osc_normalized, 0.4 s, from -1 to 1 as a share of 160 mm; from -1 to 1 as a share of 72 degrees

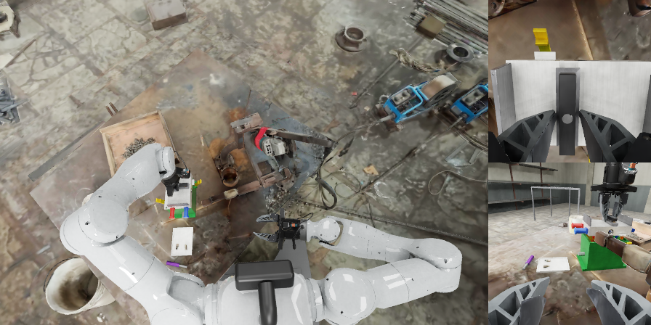R 232 -19 202, 16 96 -24, 99 -16 0, 42. L 423 301 190, -1 -2 -100, -100 0 1, 22. Camera 51 39 1213, 41 -2 -91, -5 -100 -1

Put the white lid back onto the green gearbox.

[-0.002, -0.001, 0.003, 0.000, 0.000, 0.000, -0.06, 0.018, 0.011, 0.005, 0.000, 0.000, 0.000, 1.00]
